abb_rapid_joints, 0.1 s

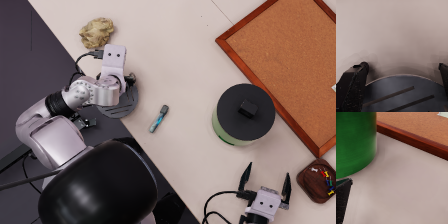R joints -3 -26 -4 -5 15 5 35, 315 -153 46, 82 53 -21, 56 -82 9, 82. L joints 9 32 10 -40 -102 37 92, 183 266 15, 37 38 -85, 72 -70 0, 57. Camera 97 -49 931, 13 17 -98, 79 -61 0
T_ROB_R: MoveAbsJ [-2.8,-26.4,-4.1,-5.1,15.3,5.0,35.2], vmax, fine, tool0;
T_ROB_R: g_MoveTo 81.8;
T_ROB_L: MoveAbsJ [8.8,32.0,9.6,-39.9,-101.5,37.3,91.9], vmax, fine, tool0;
T_ROB_L: g_MoveTo 56.8;

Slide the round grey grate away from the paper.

T_ROB_L: MoveAbsJ [9.5,32.0,9.4,-40.1,-101.6,37.2,91.7], vmax, fine, tool0;
